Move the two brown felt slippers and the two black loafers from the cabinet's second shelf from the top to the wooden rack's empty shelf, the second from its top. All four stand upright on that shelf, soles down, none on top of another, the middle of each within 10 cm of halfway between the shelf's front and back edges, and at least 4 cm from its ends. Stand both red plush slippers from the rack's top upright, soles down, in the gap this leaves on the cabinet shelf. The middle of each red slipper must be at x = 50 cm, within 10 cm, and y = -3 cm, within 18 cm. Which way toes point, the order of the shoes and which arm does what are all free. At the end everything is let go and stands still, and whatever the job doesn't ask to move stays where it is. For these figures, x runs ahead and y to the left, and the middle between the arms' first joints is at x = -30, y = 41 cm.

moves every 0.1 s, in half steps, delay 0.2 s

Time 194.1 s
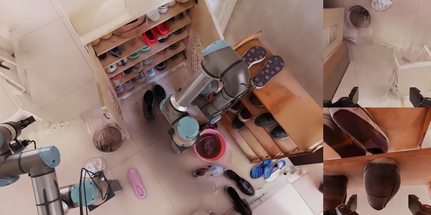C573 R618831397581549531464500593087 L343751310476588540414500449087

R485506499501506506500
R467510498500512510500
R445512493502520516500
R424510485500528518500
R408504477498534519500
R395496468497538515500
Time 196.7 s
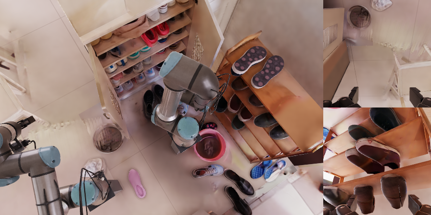C573 R592827387584555503496500600087 L343751310476588540414500449087

R650530474503500505500
R669526459
R680518444503496495500
R677510431500496492500
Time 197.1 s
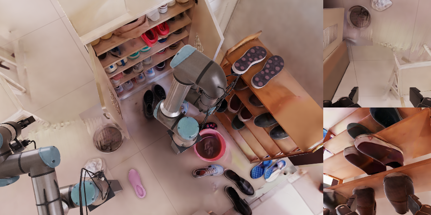C573 R605831386582558503497499600087 L343751310476588540414500449087

R665504423499496486500
R638498423497496486500
R604496438497496486500
R567496455498498490500
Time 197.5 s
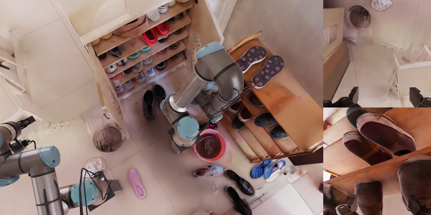C573 R625833378583556505496498600087 L343751310476588540414500449087

R541498474499498494500
R521498485
R511500493
R505500497
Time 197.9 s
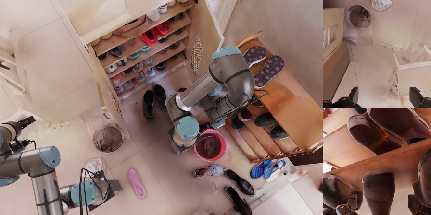C573 R635832372585552505494500600087 L343751310476588540414500449087

hold
hold
hold
hold
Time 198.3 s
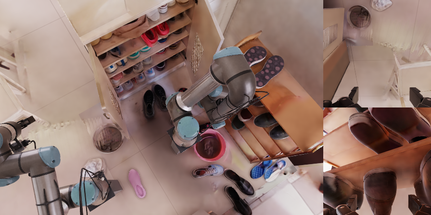C573 R636832372585552505494500600087 L343751310476588540414500449087

hold
R509508502
R517516502
R525524502
R529530501
R531532501
R531532501
